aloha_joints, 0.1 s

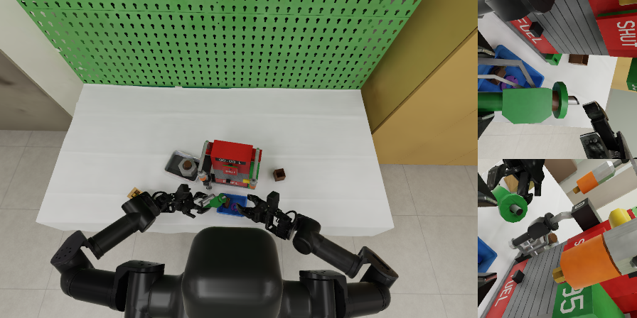R joints -6 -60 50 -132 -68 10 -12, 348 -29 200, 54 76 -36, 64 -65 -41, 67. L joints -11 70 -45 -116 46 13 -32, 347 136 139, 18 -84 -51, -94 -30 16, 56. Camera 70 -6 1249, 42 0 -91, 5 -100 2
[-0.188, 1.221, -0.792, -2.019, 0.808, 0.221, -0.563, 0.54, -0.112, -1.041, 0.870, -2.298, -1.195, 0.181, -0.201, 0.63]

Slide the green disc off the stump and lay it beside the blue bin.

[-0.128, 1.174, -0.778, -2.045, 0.889, 0.162, -0.432, 0.15, -0.072, -0.962, 0.878, -2.350, -1.218, 0.154, -0.380, 0.55]
